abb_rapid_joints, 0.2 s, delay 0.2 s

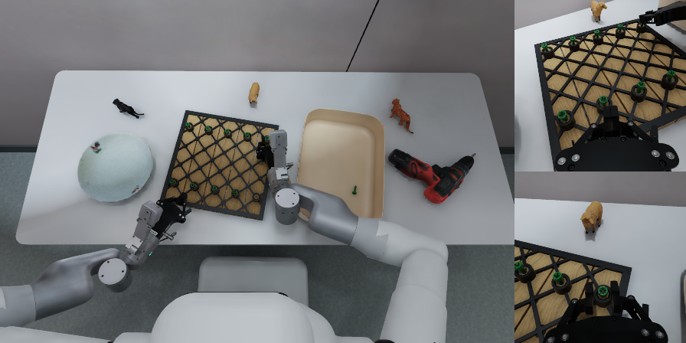R joints 44 32 -81 -101 68 3 -57, 524 -51 60, 91 16 -39, 17 -98 0, 21. L joints -63 84 126 -126 -50 -28 30, 341 190 76, 82 -48 -31, -50 -86 0, 0. Camera 138 -9 909, 32 -1 -95, 0 -100 1
T_ROB_R: MoveAbsJ [43.9,32.0,-81.0,-100.9,68.0,2.8,-57.4], vmax, fine, tool0;
T_ROB_R: g_MoveTo 20.6;
T_ROB_L: MoveAbsJ [-62.6,83.8,126.2,-126.3,-49.7,-28.1,29.6], vmax, fine, tool0;
T_ROB_L: g_MoveTo 0.0;

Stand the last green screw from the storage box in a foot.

T_ROB_R: MoveAbsJ [54.1,51.2,-86.7,-111.6,58.3,11.8,-32.5], vmax, fine, tool0;
T_ROB_R: g_MoveTo 19.8;
